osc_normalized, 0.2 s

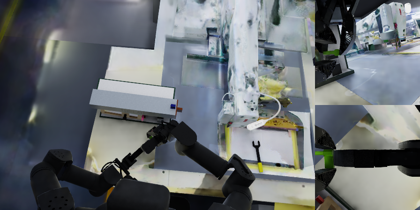R 399 0 108, 5 30 -95, 65 71 26, 36. L 374 20 105, 75 -64 -14, 2 23 -97, 32. Camera 62 -41 1441, 37 2 -93, 9 -100 1

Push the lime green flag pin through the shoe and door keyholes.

[0.000, 0.000, 0.000, 0.000, 0.000, 0.000, 1.00, 0.029, -0.028, -0.003, 0.000, 0.000, 0.000, 0.39]
